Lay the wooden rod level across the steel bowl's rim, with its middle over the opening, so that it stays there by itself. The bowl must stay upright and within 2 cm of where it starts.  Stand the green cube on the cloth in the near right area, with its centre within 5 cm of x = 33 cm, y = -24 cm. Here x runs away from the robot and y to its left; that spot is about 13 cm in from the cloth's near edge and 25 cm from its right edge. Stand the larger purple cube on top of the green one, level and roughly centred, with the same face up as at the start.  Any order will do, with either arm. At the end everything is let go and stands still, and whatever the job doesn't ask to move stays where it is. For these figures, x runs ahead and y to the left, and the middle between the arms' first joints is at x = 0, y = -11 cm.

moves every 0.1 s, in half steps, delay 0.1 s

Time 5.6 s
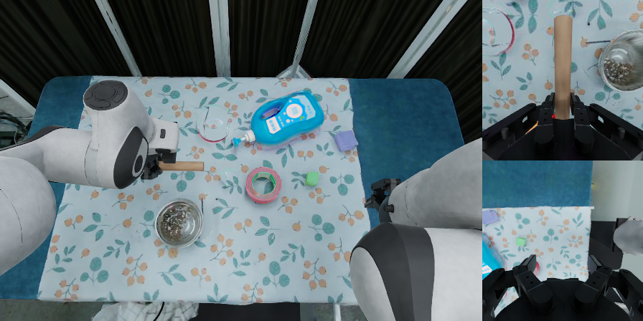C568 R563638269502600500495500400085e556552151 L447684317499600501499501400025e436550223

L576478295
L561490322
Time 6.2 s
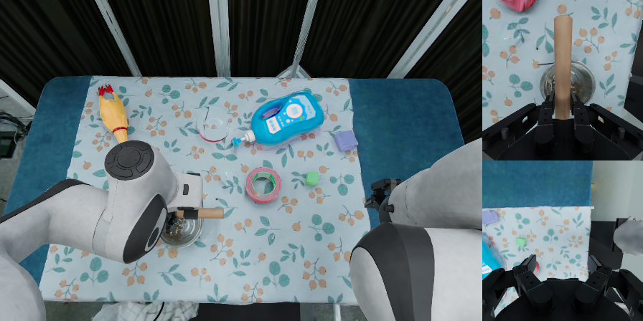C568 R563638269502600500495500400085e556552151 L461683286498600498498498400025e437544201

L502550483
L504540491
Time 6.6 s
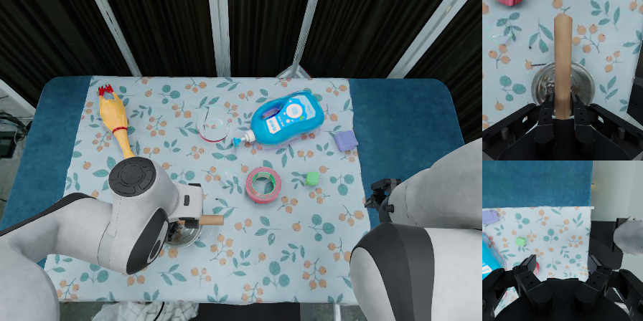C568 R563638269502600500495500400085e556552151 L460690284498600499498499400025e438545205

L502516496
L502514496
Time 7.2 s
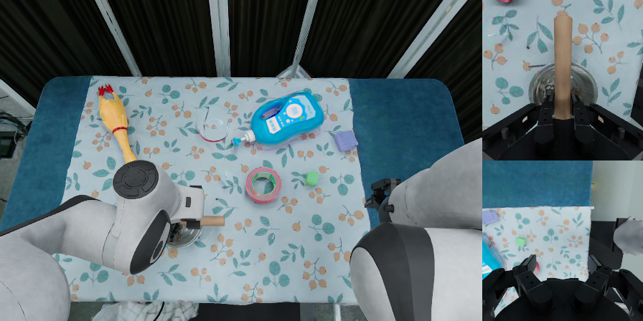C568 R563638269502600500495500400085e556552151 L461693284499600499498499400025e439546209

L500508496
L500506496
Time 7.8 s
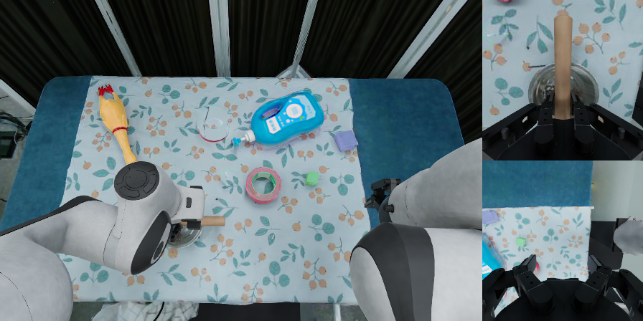C568 R563638269502600500495500400085e556552151 L461694284499600499498499400025e439546210

L499504494
L499502494
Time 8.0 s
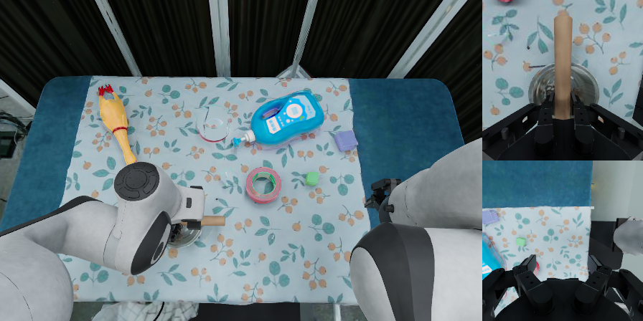C568 R563638269502600500495500400085e556552151 L461694284499600500498500400025e439546210

L499502494
R497518515501502502475 L499502494500500500526
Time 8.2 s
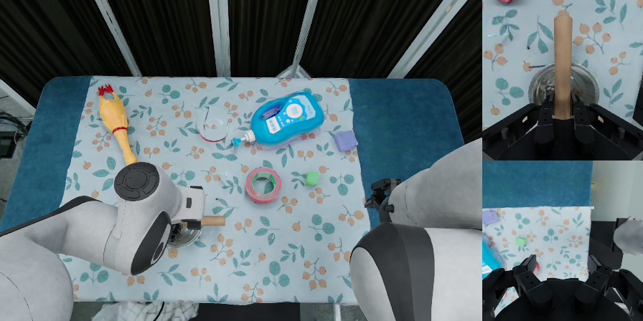C568 R563638269502600500495500400085e556552151 L461694284499600500498500400025e439546210

R494536534502502503475 L499500494500500500526
R489574566502508503478 L499500494500500500526
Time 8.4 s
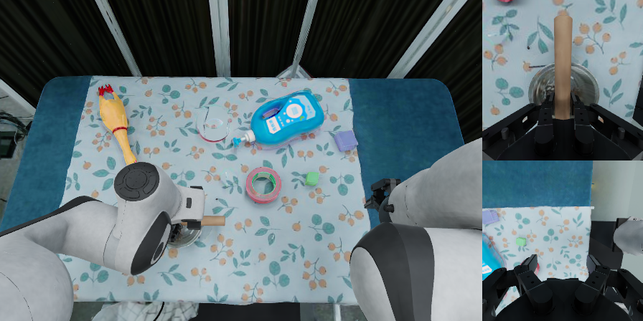C568 R563638270502600501495501400077e556551152 L461694284499600500498500400029e439546210

R484610592500512504487 L498496497500500500518
R478640614498518504500 L498474497500500500509
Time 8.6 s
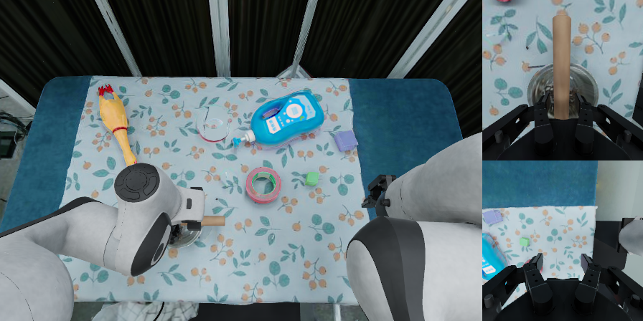C568 R563641274502600503494503400062e556550156 L461694284499600500498500400046e439546210

R471656627495520503500 L497450499
R469662635495522503500 L499406498
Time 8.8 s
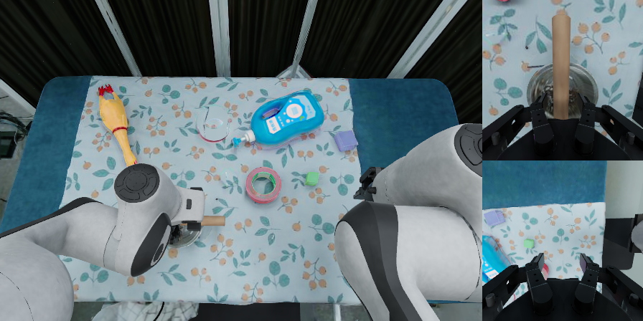C568 R562650281502600504491504400060e557546167 L461694284499600500498500400051e439546209

R467660643495524503500 L498370497
R469656647495524503500 L500358496
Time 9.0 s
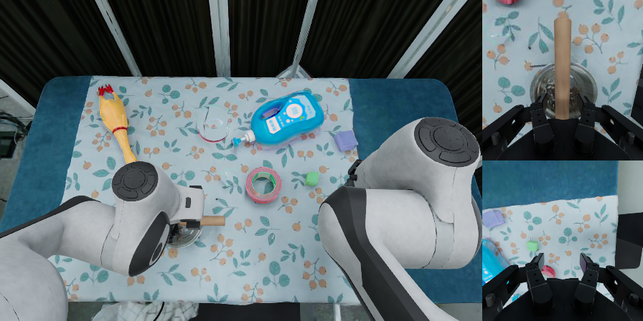C568 R561661289502600503486503401060e557544182 L461690284498600500498500400051e438545205

R471654646495524503500 L500362493
R475636630497520502500 L502390487
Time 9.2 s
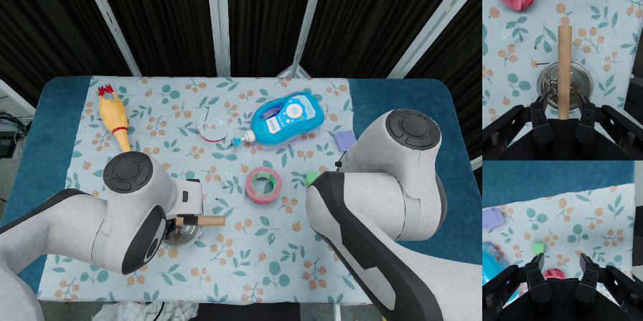C568 R559671298501600502481502402060e558545198 L460681285498600501499501400051e437544197

R480618613497516502500 L504418484
R484588588497510499500 L506444483495502496500
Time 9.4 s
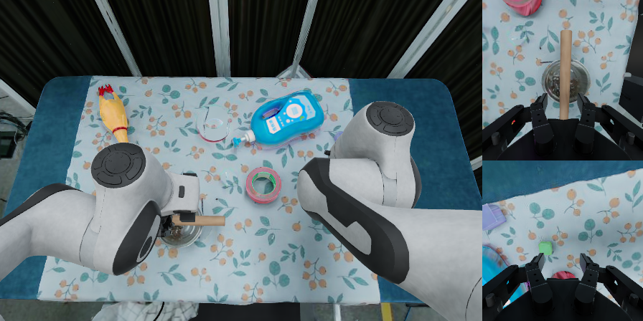C568 R557681307500600501476501403060e558548212 L460673286497600502500502400051e436544190

R487564570499506498500 L507458484494502494500
R489542550 L508470486494502494500
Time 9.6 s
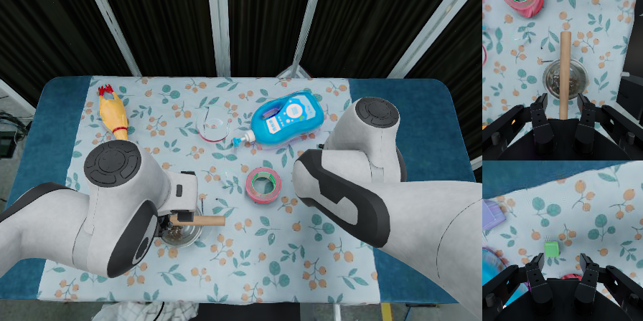C568 R557687312500600500474500403060e559551221 L460670285497600503500503400051e435544187

R491528537 L509476488493504495500
R493518525 L507480489494504497500
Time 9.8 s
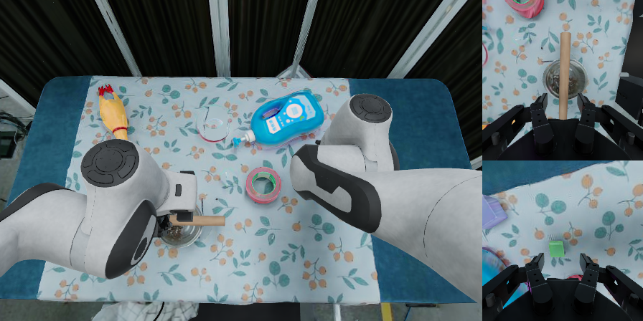C568 R556690315500600499473499404060e559553225 L460669285497600503500503400051e435544186

R494512517 L507482489494504497500
R495510512 L508482491494504497500
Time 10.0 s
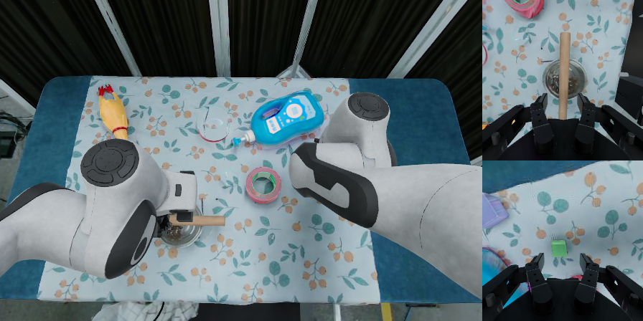C568 R556691316500600499473499404060e559554226 L460669285497600502500502400051e435544186

R496508509 L508482491494504497500
R495508507 L508482491495504496500
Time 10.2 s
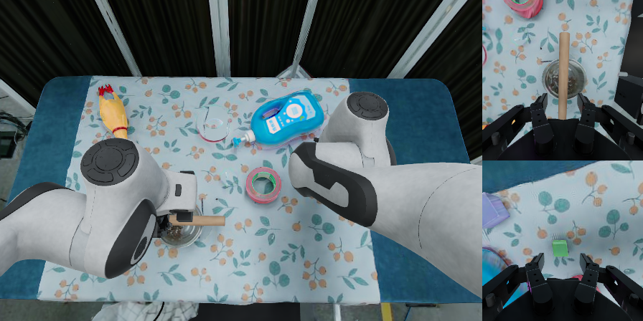C568 R556691317500600500473500404060e559554227 L460669285498600501500501400051e435544186

R496506505 L508486493
R499504503 L504494495
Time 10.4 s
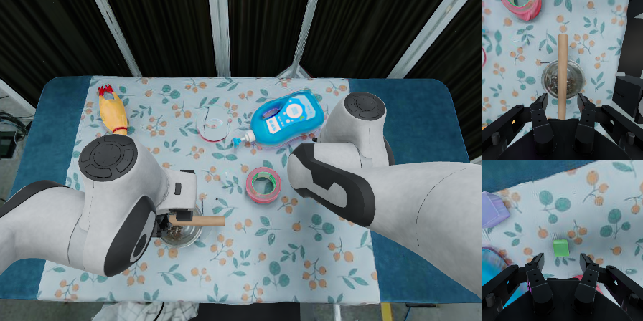C568 R555691317501600500473500404060e559554227 L460667284498600500499500400051e435544185

L501498497
hold
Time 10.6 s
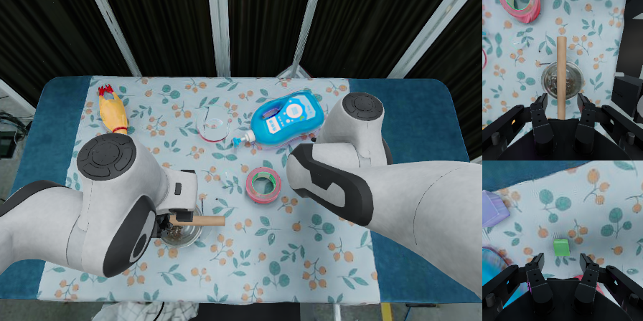C568 R555692318501600500473500404060e558555228 L461666284499600500498500400051e435544184

L497504499
L497504499
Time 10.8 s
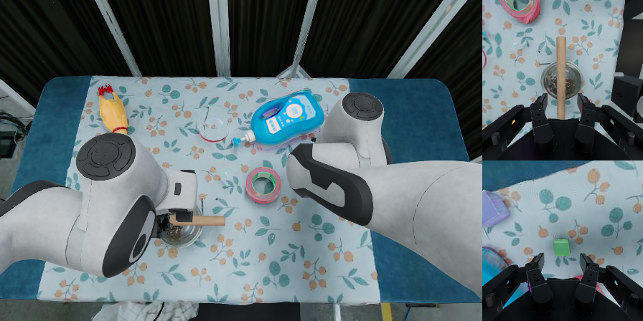C568 R555692318501600500473501404060e558555228 L461666284499600500498500400051e434544184

L499504498
L499504498
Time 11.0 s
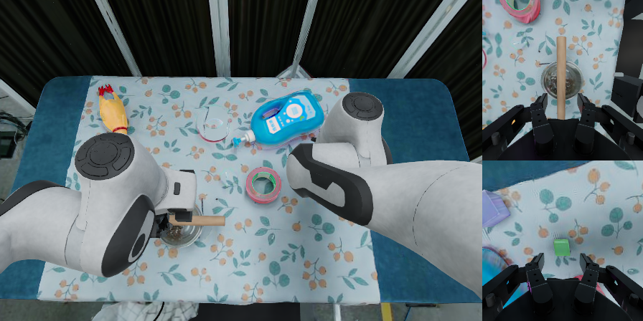C568 R555692318501600500473501404060e558555228 L461666284499600500498500400051e434544184

L499504498
L499504498
L500504500
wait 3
R501516497
R499534498500496500500
R499560498
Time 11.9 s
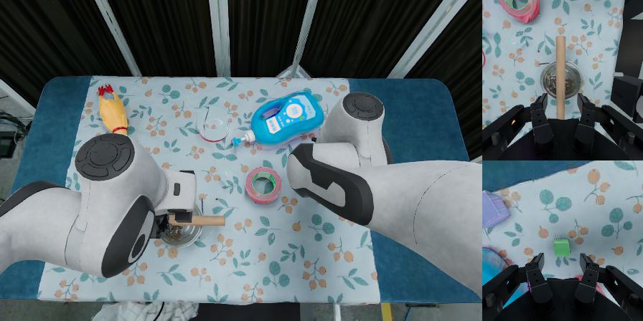C568 R555692318501600500473501404060e559555228 L461667283499600500498500400051e434544184

R498580497
R498582497
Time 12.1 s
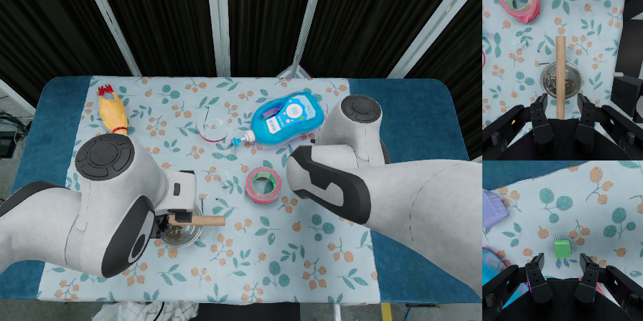C568 R555695318501600501473501404060e559556230 L461667283499600500498500400051e434544184

R498574497
R500550500
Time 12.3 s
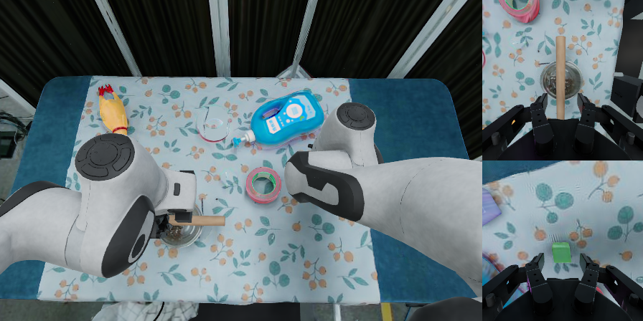C568 R555701317501600500474501403060e559558234 L461667283499600500498500400051e434544184

R501530502
R503514505
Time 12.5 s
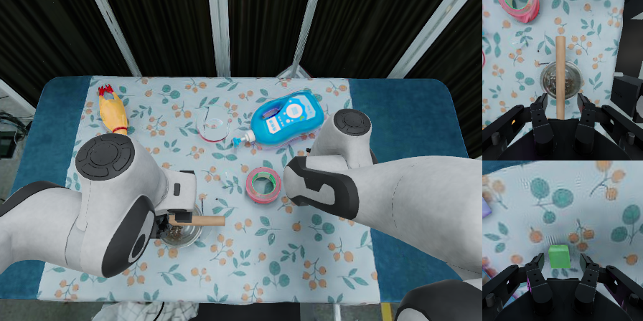C568 R555705317501600500474500403060e559560236 L461667283499600499498499400051e434544184

R504506507
R504504507
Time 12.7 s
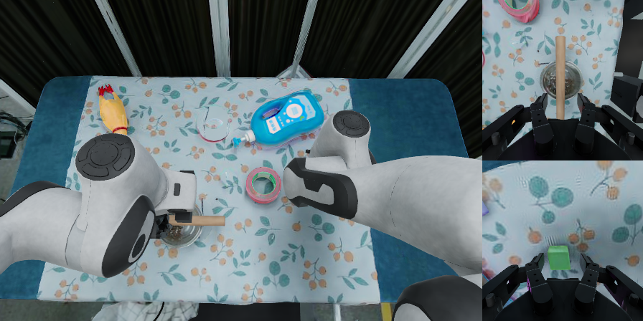C568 R555706317501600500474500403060e559561237 L461667283499600499498499400051e434544184

R503504505
R503506505502498499460
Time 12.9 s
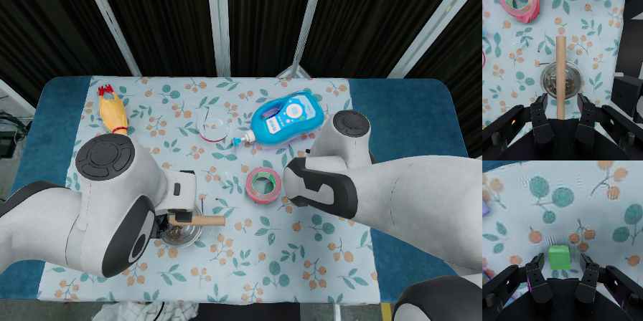C568 R555706317501600500474500403060e559561237 L461667283499600500498500400051e434544184

R502506503500498500460
R502506503500498500460
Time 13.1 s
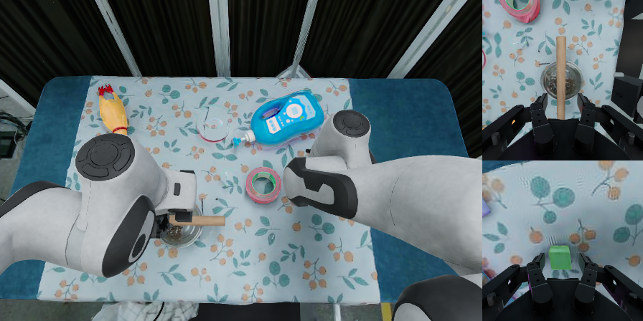C568 R555706317501600500474501403052e559561237 L461667284499600500498500400051e434544184

R501504502500498500460
R501502502500498500461
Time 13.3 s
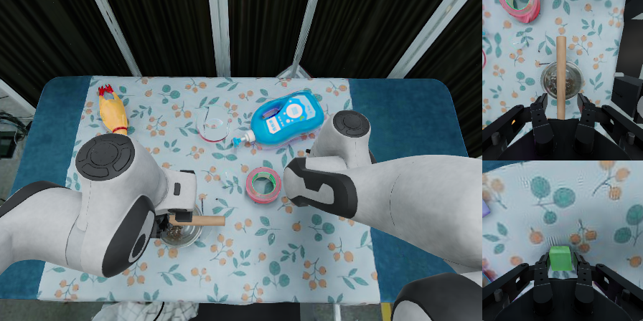C568 R555706317501600500474501403034e559561237 L461667284499600500498500400051e434544184

R500500500500498500470
R500500500500498500472
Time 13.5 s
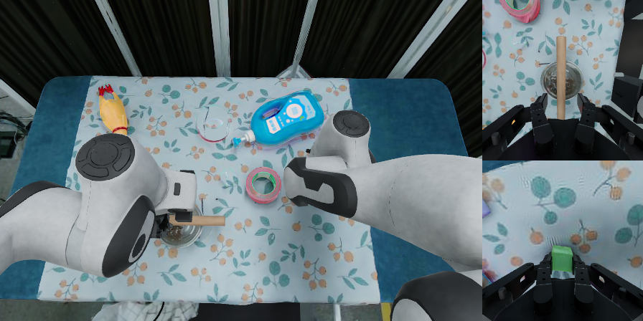C568 R555707318501600500474501403028e559561237 L461667284499600500498500400051e434544184

R500500500500498500472
R499482498500498500472
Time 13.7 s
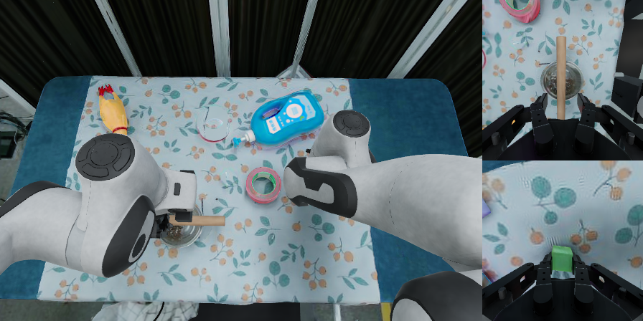C568 R555707318501600500475501403028e559561237 L461667284499600500498500400051e434544184

R499462498
R487452473
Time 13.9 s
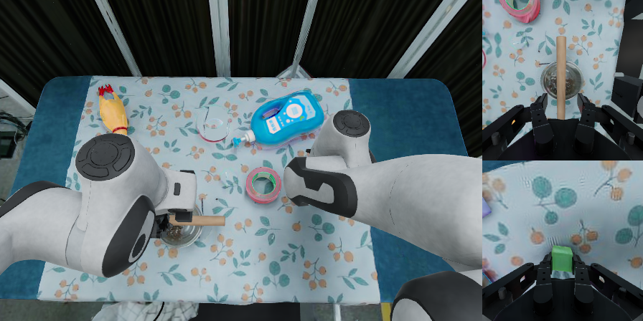C568 R555706318501600501475501403028e559561237 L461667284499600500498500400051e434544184

R474442443
R452446392
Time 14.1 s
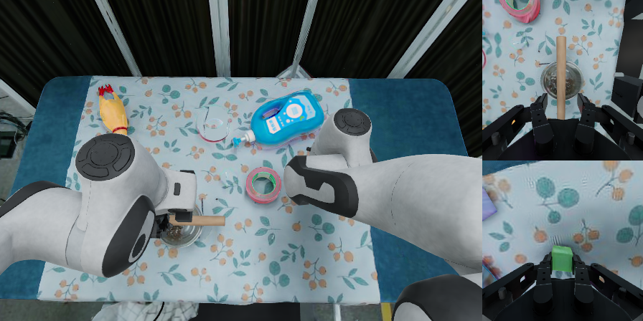C568 R555704319501600502475502403028e559560236 L461667284499600500498500400051e434544184

R433454347
R418464317
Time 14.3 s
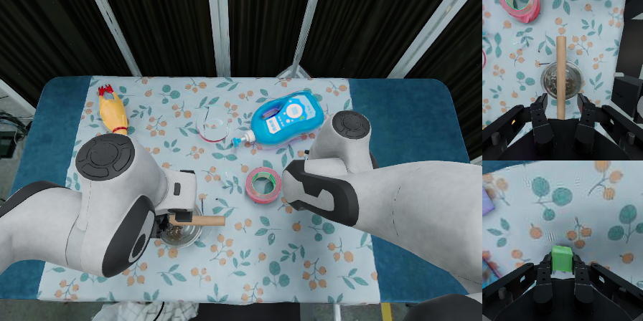C568 R552702314501600502477502403028e558557232 L461667284499600500498500400051e434544184

R411470304498506501490
R416480306501508502490
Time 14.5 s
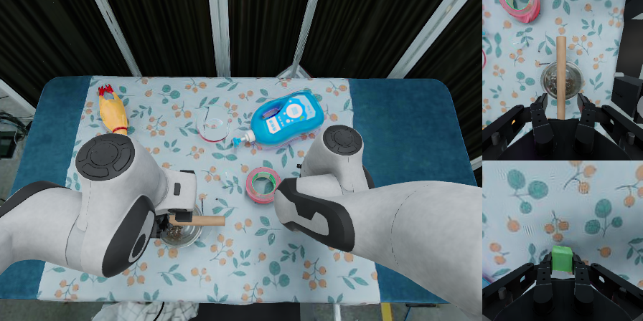C568 R546701303501600500478500402028e556554226 L461667284499600500498500400051e434544184

R423486314503508501490
R440496343503508501490
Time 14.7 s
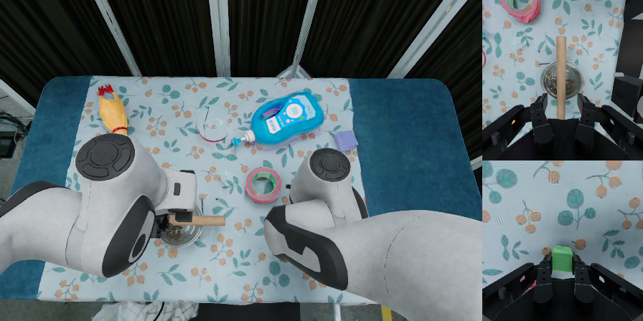C568 R539701290501600499478500402028e554550219 L461667284499600500498500400051e434544184

R455506369503508501490
R474512411503510501490
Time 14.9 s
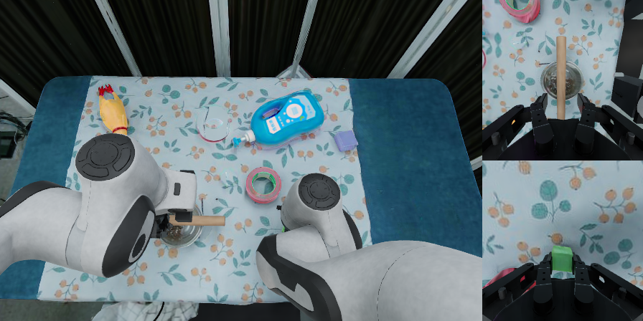C568 R534701279501600500479500402028e552548214 L461667284499600500498500400051e434544184

R488518442501510502490
R495516468501508502490
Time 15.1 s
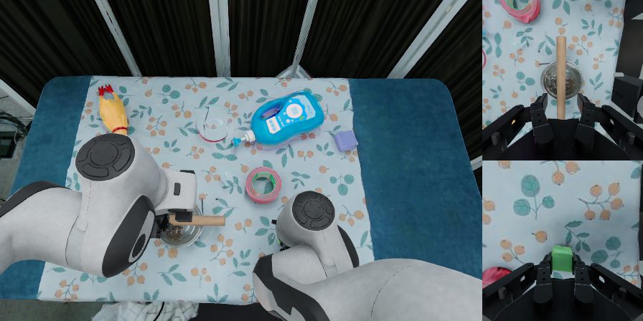C568 R532703273501600500478500402028e552548212 L461667284499600500498500400051e434544184

R498516480501508502490
R496516486500508500490
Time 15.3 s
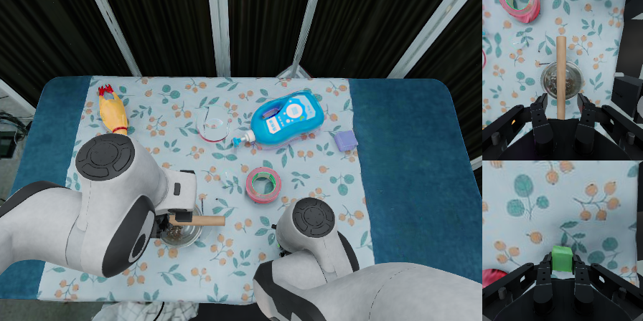C568 R532704272501600501478501402028e552548212 L461667284499600500498500400051e434544184

R499518487500508500490
R499518487500506500490
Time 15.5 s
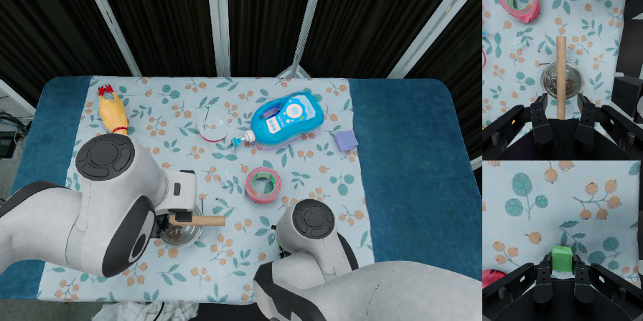C568 R532705272501600501477501403028e551548213 L461667284499600500498500400051e434544184

R500518488
R500514488
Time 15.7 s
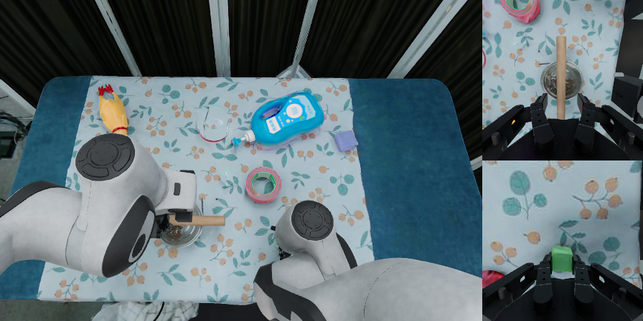C568 R532706272501600501477501403028e551549215 L461667284499600500498500400051e434544184

R501510490
R501506490499506498490
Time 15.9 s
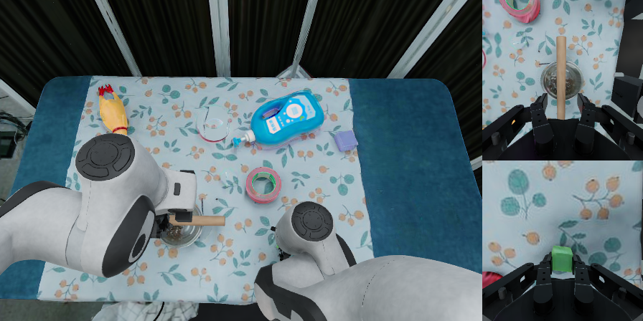C568 R532707271500600501477501403028e551549216 L461667284499600500498500400051e434544184

R501504490499506498490
R501504490499506498490
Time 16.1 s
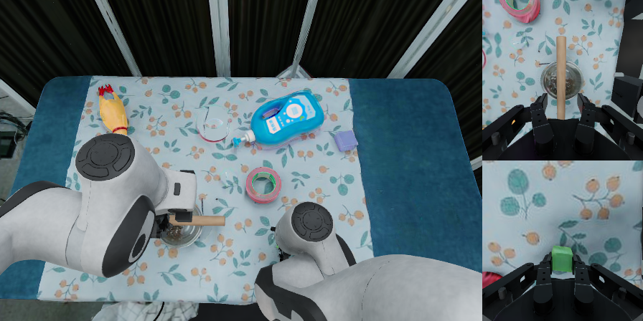C568 R532707271501600501477501403028e551549216 L461667284499600500498500400051e434544184

R501504490497506499490
R501504490
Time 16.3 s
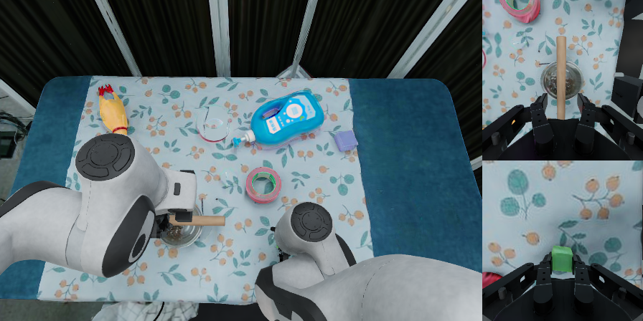C568 R532707271501600501477501403028e551549216 L461667284499600500498500400051e434544184

R501504490
R501504490
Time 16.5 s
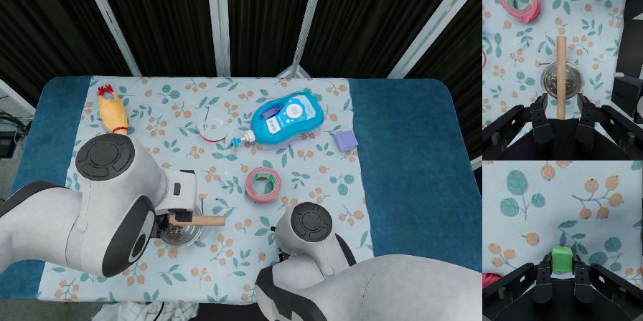C568 R532707271501600501476502403028e551549216 L461667284499600500498500400051e434544184

R501502490498502501529
R501502490498500501529
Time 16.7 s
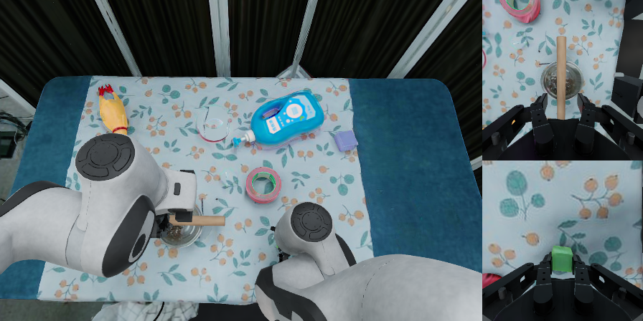C568 R532707271501600501475502403028e551549216 L461667284499600500498500400051e434544184

R501500490498500501529
R500496493500500500521
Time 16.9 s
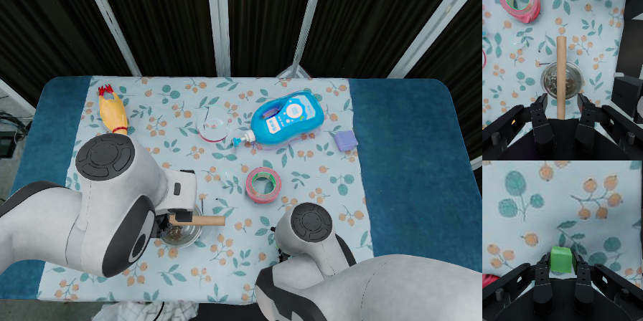C568 R532707271501600501475501403039e551549216 L461667284499600500498500400051e434544184

R499468498500500500513
R498442501
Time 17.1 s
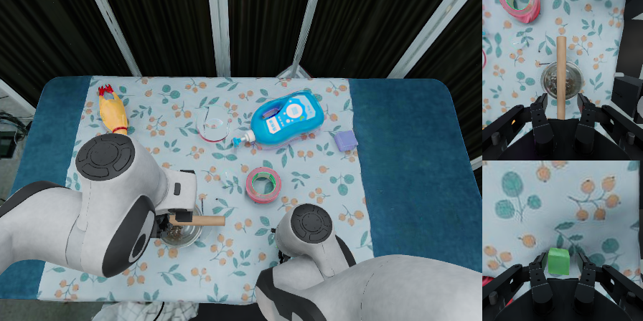C568 R532708270501600500475501403054e551549216 L461667284499600500498500400051e434544184

R501420506
R505404509
